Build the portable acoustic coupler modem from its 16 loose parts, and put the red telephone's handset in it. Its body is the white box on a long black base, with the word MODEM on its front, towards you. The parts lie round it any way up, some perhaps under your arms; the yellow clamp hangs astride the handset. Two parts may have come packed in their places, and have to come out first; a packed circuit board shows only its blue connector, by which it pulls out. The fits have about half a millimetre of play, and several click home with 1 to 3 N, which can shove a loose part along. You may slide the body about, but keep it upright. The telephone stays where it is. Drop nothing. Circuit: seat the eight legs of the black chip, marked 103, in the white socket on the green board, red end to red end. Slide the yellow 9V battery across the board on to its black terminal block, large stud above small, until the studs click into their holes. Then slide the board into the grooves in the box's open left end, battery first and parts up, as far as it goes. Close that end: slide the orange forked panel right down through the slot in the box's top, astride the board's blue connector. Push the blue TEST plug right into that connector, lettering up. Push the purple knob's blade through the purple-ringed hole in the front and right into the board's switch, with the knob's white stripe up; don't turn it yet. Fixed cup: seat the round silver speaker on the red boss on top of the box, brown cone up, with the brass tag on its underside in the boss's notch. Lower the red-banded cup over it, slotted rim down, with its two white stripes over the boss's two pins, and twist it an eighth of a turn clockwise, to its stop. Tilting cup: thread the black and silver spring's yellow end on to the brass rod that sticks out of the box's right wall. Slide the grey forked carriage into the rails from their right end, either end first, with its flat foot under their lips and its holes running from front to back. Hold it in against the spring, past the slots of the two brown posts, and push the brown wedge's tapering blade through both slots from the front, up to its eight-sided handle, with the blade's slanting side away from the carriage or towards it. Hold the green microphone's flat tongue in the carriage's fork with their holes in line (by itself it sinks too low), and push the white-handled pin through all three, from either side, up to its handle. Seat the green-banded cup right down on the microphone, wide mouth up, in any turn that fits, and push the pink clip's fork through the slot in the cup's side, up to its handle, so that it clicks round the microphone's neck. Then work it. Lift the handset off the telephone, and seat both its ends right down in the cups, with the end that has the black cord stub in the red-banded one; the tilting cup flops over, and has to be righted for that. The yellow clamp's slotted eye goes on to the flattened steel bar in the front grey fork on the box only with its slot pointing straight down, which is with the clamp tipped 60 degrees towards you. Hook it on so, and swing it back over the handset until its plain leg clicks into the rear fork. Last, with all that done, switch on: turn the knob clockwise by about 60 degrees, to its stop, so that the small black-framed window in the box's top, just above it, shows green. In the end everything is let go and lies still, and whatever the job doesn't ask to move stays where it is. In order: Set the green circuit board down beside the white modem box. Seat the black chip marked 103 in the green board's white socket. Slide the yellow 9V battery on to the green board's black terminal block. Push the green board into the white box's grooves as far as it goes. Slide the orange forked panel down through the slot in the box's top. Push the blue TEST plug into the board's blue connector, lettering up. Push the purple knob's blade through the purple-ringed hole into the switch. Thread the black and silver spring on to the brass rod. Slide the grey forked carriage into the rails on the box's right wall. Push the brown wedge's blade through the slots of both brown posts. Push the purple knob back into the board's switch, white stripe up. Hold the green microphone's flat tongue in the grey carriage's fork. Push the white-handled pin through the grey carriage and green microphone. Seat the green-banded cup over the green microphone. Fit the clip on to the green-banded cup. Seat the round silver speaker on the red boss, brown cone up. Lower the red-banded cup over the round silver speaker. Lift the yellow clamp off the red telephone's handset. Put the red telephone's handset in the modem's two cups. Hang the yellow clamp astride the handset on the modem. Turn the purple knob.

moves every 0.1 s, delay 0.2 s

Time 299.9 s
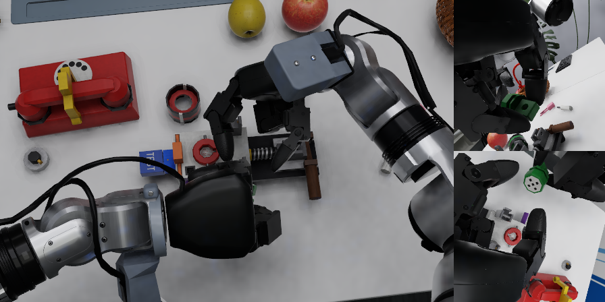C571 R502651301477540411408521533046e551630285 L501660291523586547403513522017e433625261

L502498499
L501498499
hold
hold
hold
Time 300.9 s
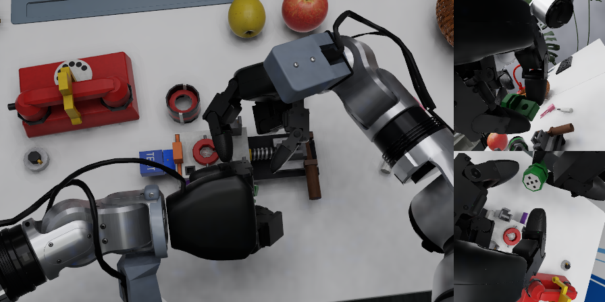C571 R501651300477540411408520533046e552630284 L501660291523585547404514523017e433625261

R499505492
R499505491499502499500
R500504494
R500504495
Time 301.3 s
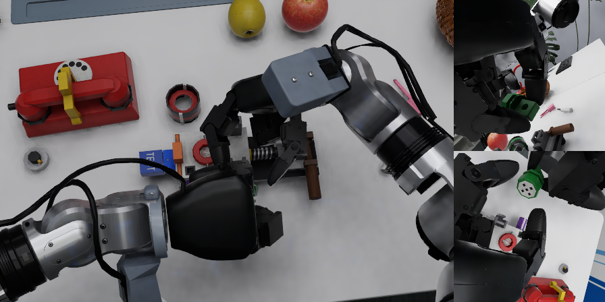C571 R500652297476540411408520534046e554632282 L501660291523585547404514522017e433625261

R500505495
R500505494
R501505493
R501504496
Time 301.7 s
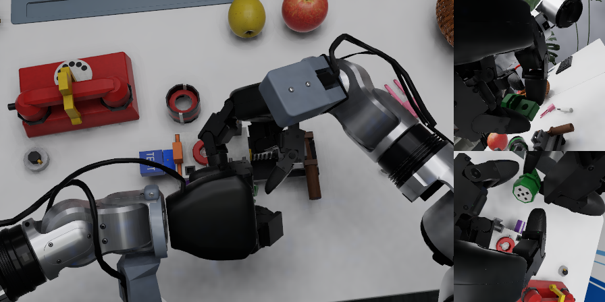C571 R500653295476539411408520534046e555633281 L501660291523585547404514522017e433625261

R502503498
R501503500
R502503500
R502503500
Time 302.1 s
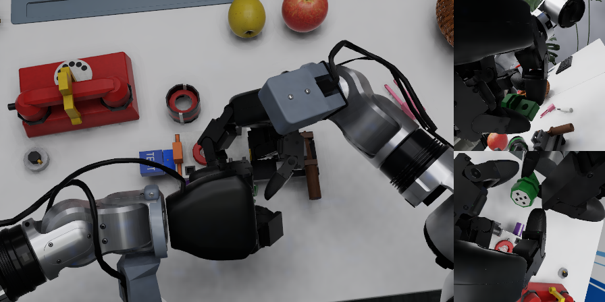C571 R500653294476539411408520534046e556633281 L501660291523585547404514522017e433625261

R502503500
R502502500
R501502500
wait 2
R500500500501500500467
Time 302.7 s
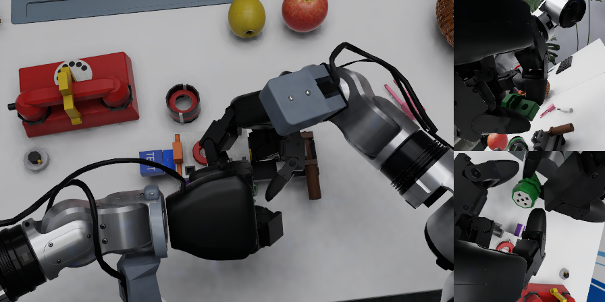C571 R500654294476539411409521534046e556633281 L501660291523585547404514522017e433625261

R500499500500500500467
R500499500500500501475
R500500500500500500488
R500500501500500500488
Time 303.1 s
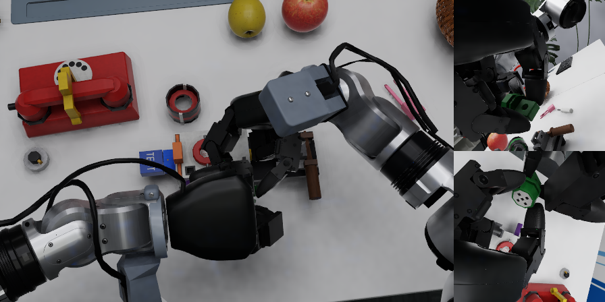C571 R500654294476540411408521535026e556633281 L501660291524585547404514523017e433625261

R500500501500500500488
hold
hold
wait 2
L500500500500500500520
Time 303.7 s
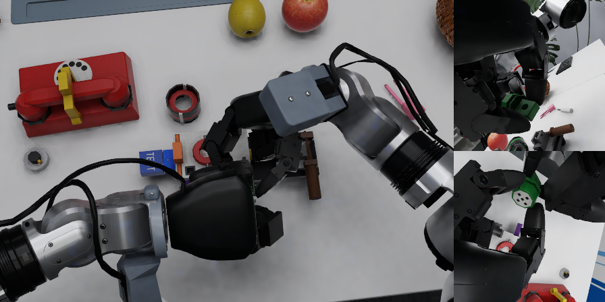C571 R500654294476539411408521534026e556633281 L501660291523585547404514523017e433625261

R500500500 L500500500500500500520
L500500500500500500515
L500500500500500500510
R501504502 L499496498500500500508
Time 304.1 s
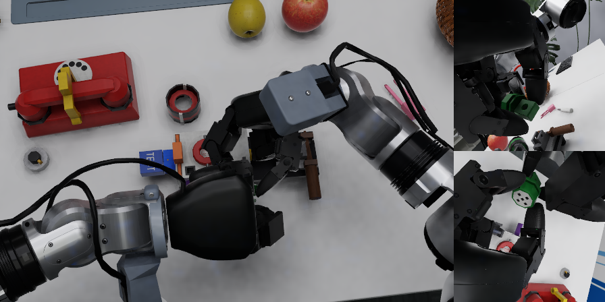C571 R500654294475539411409521535026e556634281 L501660291523585547404514522024e432625261

R503509505 L497492496500500500507
R508511510507501499490 L498489494500500499506
R511510513514502497490 L499489494499500499505
R514508515520502496490 L497491495499499499505
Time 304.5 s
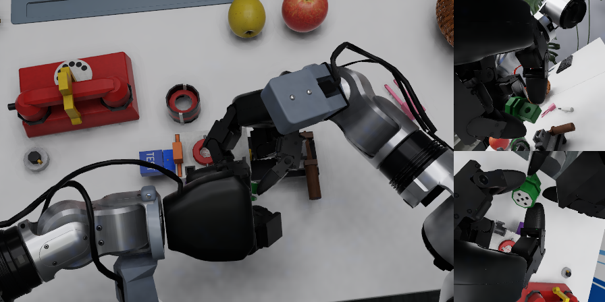C571 R501656296475541412409520536026e556633281 L500658290522585548403513522027e432624260

R514506515522502495490 L495493496498497500505
R513505514523500496490 L492495497498496500505
R513506514523500496490 L491498498497495500505
R513506514523498497490 L489500499497495501505
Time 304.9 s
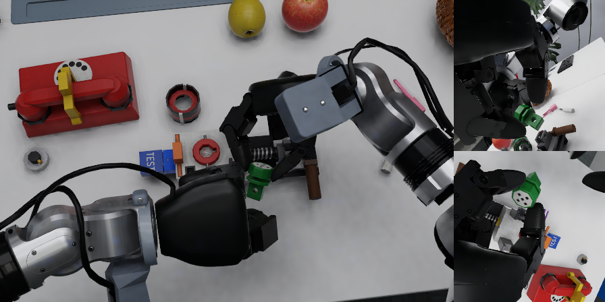C571 R506659302475563426411515543026e559632280 L498656288521586547403513520028e430621258

R513506514523497496490 L490500499497495500505
R512506513523496497490 L489501499496495500500
R512506513522495497490 L489501499497495500500
R512506512522493497490 L487503500497495500500
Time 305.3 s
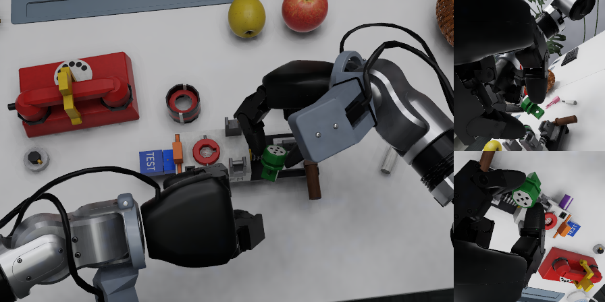C571 R511662307479582446411506544026e562631279 L494657288516588545401511513028e428619255

R512506512522493497490 L485504500497495501500
R512506511521491497490 L481506501496494501500
R510506509520490497490 L477508502495492501500
R509507508518488496490 L471512502494491502500
